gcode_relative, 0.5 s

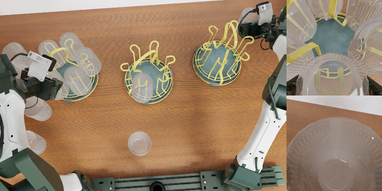R 603 -428 66, 78 22 -58, 26 -96 -1, 93. L 355 334 168, 53 -23 -81, -45 -89 -4, 68. Camera 15 32 903, 34 0 -94, -6 -100 -2

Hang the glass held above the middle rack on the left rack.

T1 G91 G1 X2.8 Y1.5 Z-2.6 A0.1 B0.1 C-0.1 S93.2
T2 G91 G1 X0.2 Y-1.0 Z-8.8 A-0.4 B0.2 C-0.5 S27.3
